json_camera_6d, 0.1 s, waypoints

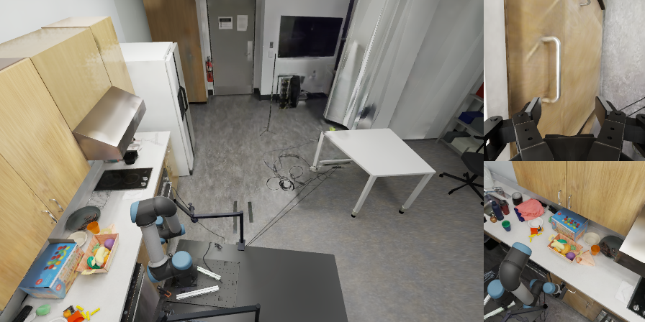R -721 613 1861, -40 63 66, 91 23 34, 60. Camera 1821, 0 -76 -65
{"arm": {"position": [-0.721, 0.613, 1.861], "rotation": [-0.064, -0.741, 0.668, 0.913, 0.226, 0.339], "gripper": 0.060}}

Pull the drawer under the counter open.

{"arm": {"position": [-0.727, 0.629, 1.883], "rotation": [-0.026, -0.735, 0.677, 0.911, 0.262, 0.320], "gripper": 0.060}}
